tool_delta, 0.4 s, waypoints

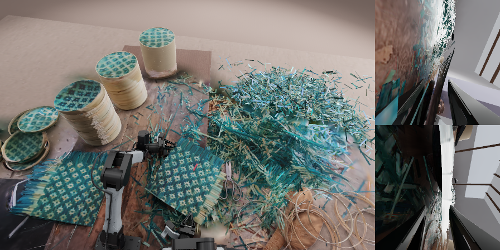R 8 997 162, 22 29 93, 16 -95 26, 43. L -76 991 526, 98 17 12, 14 -96 23, 44. Camera 1111, 0 82 57, 100 0 0

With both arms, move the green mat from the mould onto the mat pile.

R499513516495503496499 L490498514498500501499
